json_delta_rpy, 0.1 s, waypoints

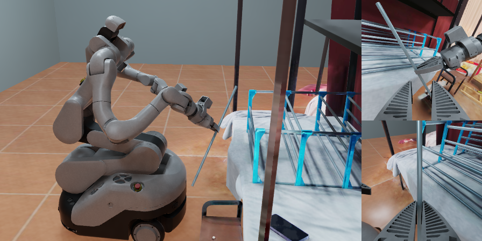R 495 11 113, 43 66 -62, 83 -55 0, 12. L 387 80 148, 73 -62 -31, -57 -79 24, 49. Base. Camera 586 -1796 819, -14 93 -34, 99 15 0

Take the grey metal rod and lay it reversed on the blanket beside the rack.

{"right": {"position": {"x": 4.9, "y": 0.7, "z": -10.0}, "rotation": {"roll": -7.0, "pitch": 1.0, "yaw": 5.0}, "grip": 0.05}, "left": {"position": {"x": -0.1, "y": -0.7, "z": 0.6}, "rotation": {"roll": 0.4, "pitch": 0.5, "yaw": -0.3}, "grip": 0.42}, "base": {"forward": -0.4, "left": -0.6, "turn_left": 0.0}}
